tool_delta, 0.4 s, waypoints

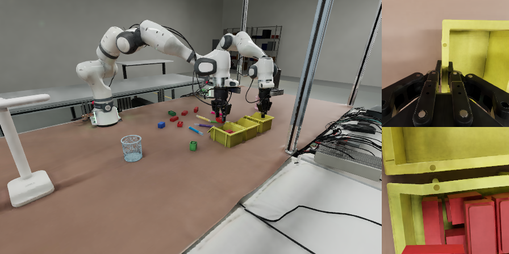R 163 386 1014, 3 100 -6, 55 -7 -83, 47. L 465 433 1186, 4 99 -16, -79 -7 -61, 10. Camera 505, 0 40 92, 100 0 0

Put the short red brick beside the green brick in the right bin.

R519505496502501492460 L500500500500500500490
